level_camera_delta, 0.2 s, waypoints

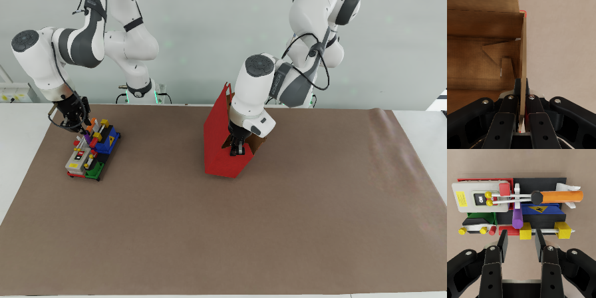R -461 728 625, 6 100 3, 14 -4 99, 39. L 63 712 520, -11 99 -3, 11 -1 -99, 4. Camera 891, 3 80 60, 100 -4 0

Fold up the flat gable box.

R486501498497500506499 L495492491500497484496
